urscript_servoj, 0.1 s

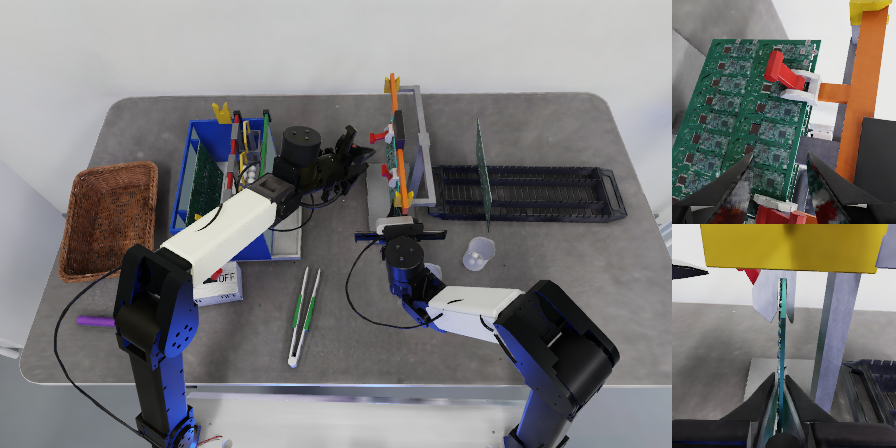R joints 39 107 45 51 37 6, 429 -82 142, 98 5 -17, 5 -100 0, 2. L joints -28 114 89 1 20 -80, 492 -23 211, 58 -70 -41, 26 -31 91, 31. Camera -7 5 870, 47 4 -88, 4 -100 -2
servoj([0.6884, 1.8750, 0.7938, 0.8932, 0.6513, 0.1070]) # right
rq_move(250) # right
servoj([-0.4821, 1.9934, 1.5567, 0.0158, 0.3465, -1.3882]) # left
rq_move(169) # left

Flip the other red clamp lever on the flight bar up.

rq_move(255) # right
servoj([-0.4563, 2.0616, 1.5898, 0.0788, 0.3192, -1.4098]) # left
rq_move(167) # left
